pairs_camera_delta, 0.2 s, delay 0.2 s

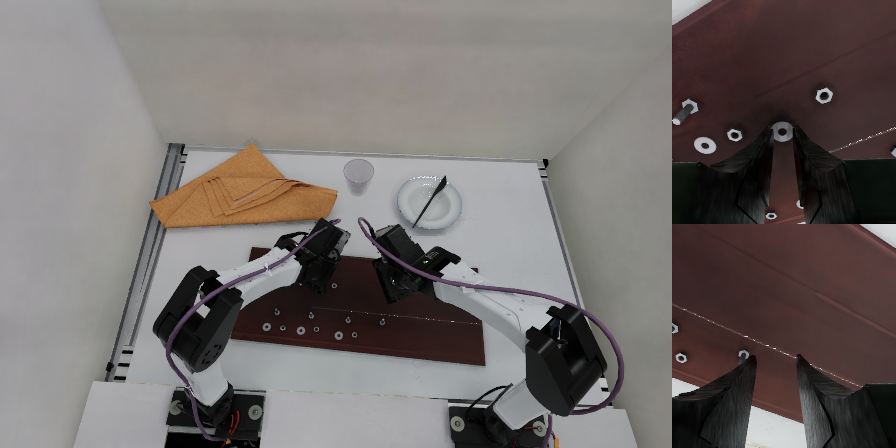R 136 155 962, -15 14 98, 93 -33 19, 32. L -45 149 1034, 19 19 96, 86 43 -26, 19. Camera 995, 0 -51 -86

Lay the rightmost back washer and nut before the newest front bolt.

R: position x=-39 y=-11 z=+11 rotation rx=+0.7 ry=-2.3 rz=-3.5 grip=+1 | L: position x=-35 y=-21 z=-53 rotation rx=+1.3 ry=-1.6 rz=-4.7 grip=-13
